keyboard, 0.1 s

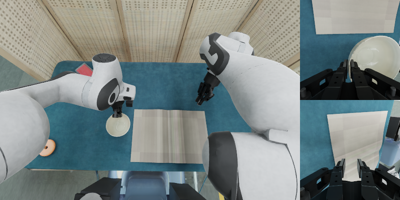R 272 623 247, -29 78 -56, -3 -59 -80, 25. L -148 624 173, -4 96 -28, -2 -28 -96, 6. Camera 759, 1 93 37, 100 -1 0

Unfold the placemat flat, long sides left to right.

R> d13 r4 s2 i1 L> d14 f1 s2 x6
